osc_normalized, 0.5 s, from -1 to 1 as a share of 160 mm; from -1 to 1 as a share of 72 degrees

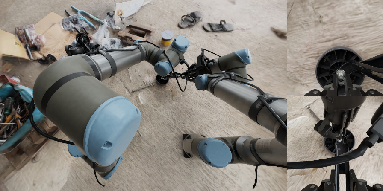R 440 -231 118, 9 63 -77, 99 -15 0, 25. L 460 -104 70, 0 8 -100, -77 -64 -6, 14. Camera 76 -2 770, 31 5 -95, 6 -100 -3

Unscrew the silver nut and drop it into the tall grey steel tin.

[0.000, 0.000, 0.000, 0.000, 0.000, 0.000, -0.26, 0.128, 0.308, 0.320, -0.012, 0.000, 0.001, 1.00]
